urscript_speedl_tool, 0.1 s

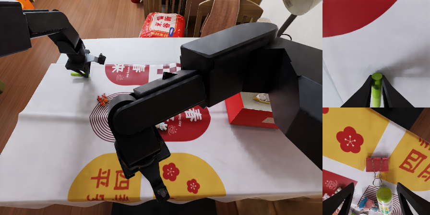R -41 421 75, -1 100 1, -89 -1 -46, 69. L -327 478 440, -8 100 0, 0 0 -100, 16. Base. Camera 500, 1 87 49, 100 -1 0

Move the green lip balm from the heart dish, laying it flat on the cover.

speedl(in_tool([0.000, 0.000, 0.000, 0.00, 0.00, 0.00]), a=5) # right
rq_move(77) # right
speedl(in_tool([-0.003, 0.001, 0.003, -0.04, 0.01, 0.00]), a=5) # left
rq_move(231) # left
set_base([0.000, 0.000, 0.00])
